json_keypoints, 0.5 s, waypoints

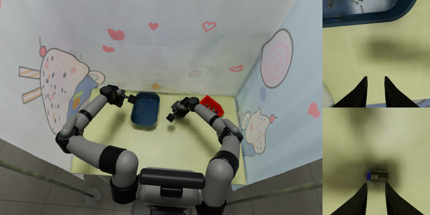R 502 -53 37, 2 1 -100, 62 79 2, 23. L 478 309 153, 1 0 -100, -99 13 -1, 22. Camera -100 34 1182, 49 2 -87, 8 -100 2
{"right": {"points": [500.3, -54.6, 156.7, 488.9, -70.1, 36.3, 515.6, -35.9, 37.1]}, "left": {"points": [477.6, 309.7, 272.8, 457.5, 311.9, 152.6, 499.1, 306.5, 152.9]}}

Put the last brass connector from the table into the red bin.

{"right": {"points": [498.2, -52.6, 152.7, 481.1, -75.3, 31.9, 519.7, -25.6, 33.5]}, "left": {"points": [477.6, 309.7, 272.7, 457.9, 311.9, 152.6, 498.7, 306.6, 152.8]}}
